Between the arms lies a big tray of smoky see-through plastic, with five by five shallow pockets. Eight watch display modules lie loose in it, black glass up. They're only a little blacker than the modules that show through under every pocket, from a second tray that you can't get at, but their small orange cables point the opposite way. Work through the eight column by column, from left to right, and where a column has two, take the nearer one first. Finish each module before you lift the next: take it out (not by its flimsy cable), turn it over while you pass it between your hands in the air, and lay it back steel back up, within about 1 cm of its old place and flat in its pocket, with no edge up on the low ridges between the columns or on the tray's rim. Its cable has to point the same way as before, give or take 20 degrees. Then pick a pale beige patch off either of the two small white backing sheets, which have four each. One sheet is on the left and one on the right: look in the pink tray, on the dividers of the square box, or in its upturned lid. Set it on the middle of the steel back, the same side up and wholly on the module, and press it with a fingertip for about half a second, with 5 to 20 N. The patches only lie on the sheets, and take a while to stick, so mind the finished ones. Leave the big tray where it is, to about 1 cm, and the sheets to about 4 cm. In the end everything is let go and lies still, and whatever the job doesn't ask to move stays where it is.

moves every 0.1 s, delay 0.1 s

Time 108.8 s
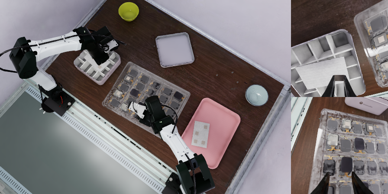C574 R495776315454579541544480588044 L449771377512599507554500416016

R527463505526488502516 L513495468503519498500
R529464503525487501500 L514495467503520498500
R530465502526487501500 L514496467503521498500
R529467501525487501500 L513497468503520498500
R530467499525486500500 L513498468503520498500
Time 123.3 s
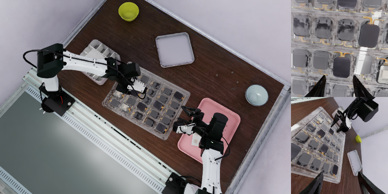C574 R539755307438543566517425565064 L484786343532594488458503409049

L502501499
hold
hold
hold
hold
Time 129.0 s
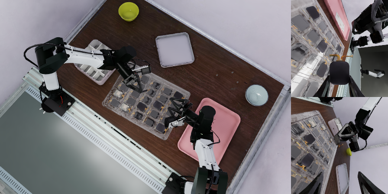C574 R526755318427525563504409542064 L496765334561538431500412452033

R474484521527488500500 L511459496472491493490
R474480522528488500500 L511460497472491494504
R475476523529489500500 L511460496473491494500
R476477521526490500492 L509460495475492493490
R478480517522492500492 L508461496478492493490
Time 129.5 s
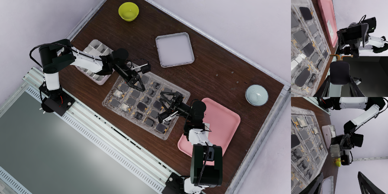C574 R516755327417510556500401517063 L500760333571516431505402483033

R484483511516495500495 L507465500484493493490
R487486509511498500500 L506469503490494493504
R489490507507499500500 L504474504495496494490
R490493509505500500500 L502480503497497495493
R492496509503501501500 L502484503499497496493
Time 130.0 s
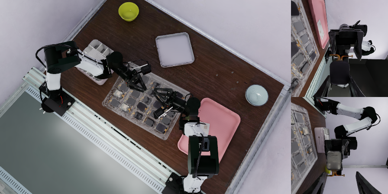C574 R509751331413502550498400501056 L501754332574503433504400499033

R494498509502502501500 L502486503499497496493
R495498509502503501500 L501488502500497496490
R494497509501503501500 L501490501500498497490
R494496510501504501500 L500492500
R497496509501504501500 L500493500
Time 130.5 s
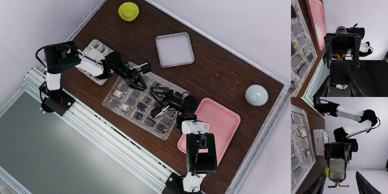C574 R505751332412501547499400499056 L502752332576501434502400501033

R500498508500504501500 L499493500
R503499507500504500500 L499494500
R503499507500504500500 L499496500
R503499507500504500500
R503500506500504501500
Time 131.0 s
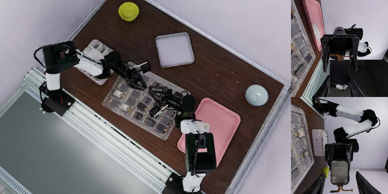C574 R504750332412500547499400498056 L502750332576499435500400501033

R503500505499504500500
R502501503
R501500502
hold
hold
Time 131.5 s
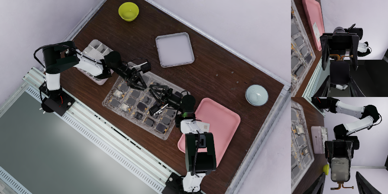C574 R505750334414501551499400499056 L502750332576499435500400501033

hold
hold
R499499498
R499498498
R499498499
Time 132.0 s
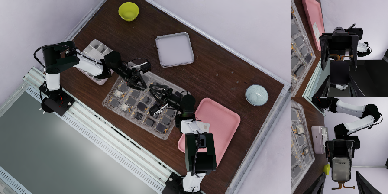C574 R505750334414501551499400500056 L502750332576499435500400501033

R500498499
R500498499
R500498499
R500498499
R500498499
R500498499
R500498499
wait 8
R500501500500500500470 L500501501
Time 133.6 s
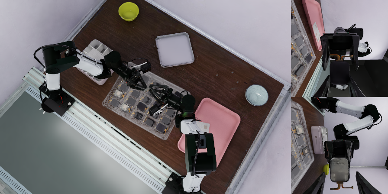C574 R505750334414501551499400499056 L502750332576499435500400501033

R500501500500500500470 L500501502
R500501500500500500480
R500500500501500500493
R500500500501500500493
R500500500501500500493
L500501500500500501514
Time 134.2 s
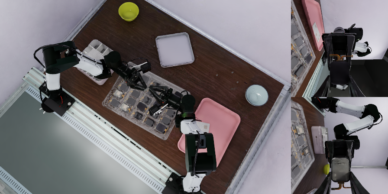C574 R505750334414501551499400500033 L502750332576499435499400500033

L500501500500500501513
L500501500500500501511
hold
R500502500
hold
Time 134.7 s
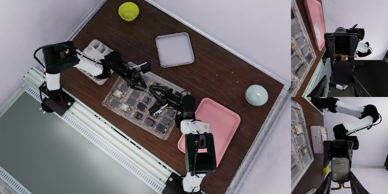C574 R505749334414500551499400498033 L502751332576500435501400501045

L497498503
L494498506
R499503501497501501490 L486499512502500500500
R498504501495502501490 L478500517503500502500
R496507502490504501490 L471500521507500505500
R494510503485506501490 L467496520511500506500
R493513505479510502490 L466497518515501510500
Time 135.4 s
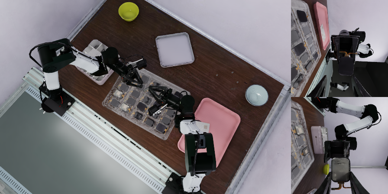C574 R504751334415502552498400501033 L496753339578506437506400498045

R493513506475512502490 L465505516517501515500
R493515506472514502490 L464515514518501520500
R494518507469515502490 L465519514518501522500
R495520508468516502490 L465519516519500523486
R496520508468516502504 L463519517520499523486
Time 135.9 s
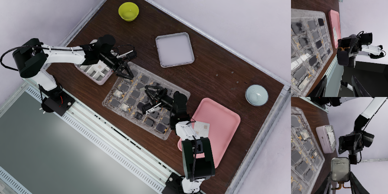C574 R500755335421515560501403525033 L485752347576530443520405477043

R496517509469516503500 L462517518521499523491
R496512510471516503490 L461514519522499523500
R495510510472516503490 L462512520522498522500
R495509509472516503490 L462510521522498522500
R494509508472516502504 L461509522523498522500
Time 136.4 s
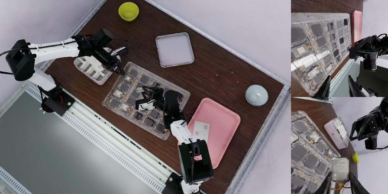C574 R496763337431535563509417555033 L473758354566561456544421457032

R495510507471516502500 L462507523523498521500
R495512507471516502490 L463506524523498521500
R495515505470516502490 L463505524523498520500
R495521504469516502490 L464504526523497520500
R494527502467516502504 L464503527524497520500
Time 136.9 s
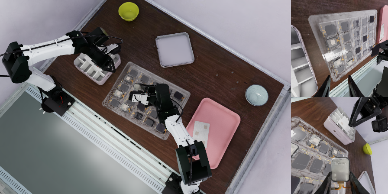C574 R493764340440551562521436574033 L460763361548584475561447441032

R494530501466516501500 L464501528524496520500
R494529500467516501490 L465501528524497520500
R494526499468516501490 L468503526521497519500
R495526497468516501490 L471506523518498519500
R495527496468515501504 L478512517512499518500
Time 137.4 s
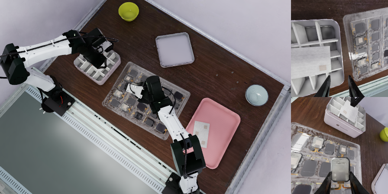C574 R489770343448568551535462586033 L448766370527596498572478434032

R496527495469514501500 L483518512507499517500
R498523493476511500490 L489516508504499514500
R500523491479509499490 L492517504501500512500
R500522490483507499490 L494515502499500510500
R499520494485505499504 L495515501498500509500
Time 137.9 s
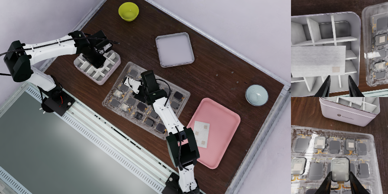C574 R487777343453580538546485587033 L444772373512599504574494433032

R499516496488504499500 L496511500499500507500
R499514496491503499490 L497505501500500505500
R499512496493502500490 L498500501501500503500
R499512496494501500490 L498500501501500503500
R499514496493501499504 L498500501501500503500
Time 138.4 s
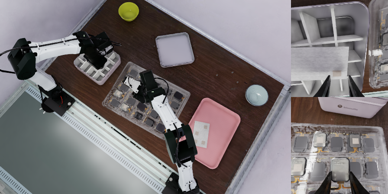C574 R487781342455583533549492587033 L443776373507600502574496433032

R499516496493501499500 L498500501501499503500
R499514496494501499490
R499508497495501500490
R499505498496501500490 L501498501
R499504498496501500504 L502497501
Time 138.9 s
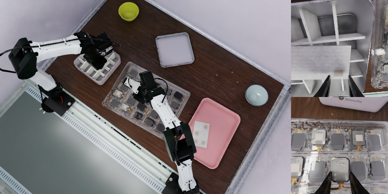C574 R488785342456585530549495587033 L442776373504600502574498432032

R499504498496501500500 L502498501
R499504498496501500490
R498504499496501500490
R498503499497501500490
R499502498498500500504
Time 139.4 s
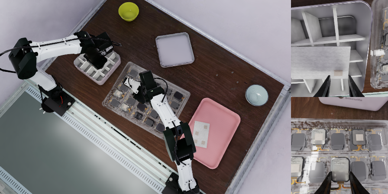C574 R487786342456585529550496587033 L442775373504600503574498433032

R499501498
R499500499499500501490
hold
hold
R499499501501500501504
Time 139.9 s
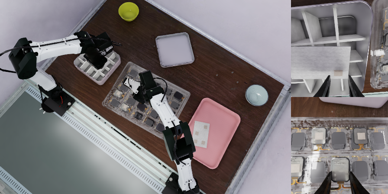C574 R487786341457586527550498586033 L442776373504600503574498433032

R500503500500500501500 L499503501499501500500
R500506500499500500490 L498506501499501501500
R500508500 L498507502498501502500
R500510499498500500490 L498509501498502502500
R500509499498500500504 L498509500498502503500
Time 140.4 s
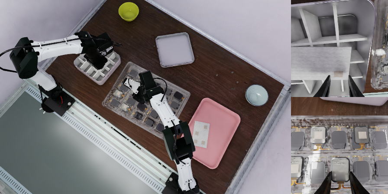C574 R488788341457586527551499586033 L442777373503600502574499433032

R500505500 L498508500498502502500
R500502501500500501490 L498508500498501502500
L498505501
L499503501
R500499501500500501504 L499503501
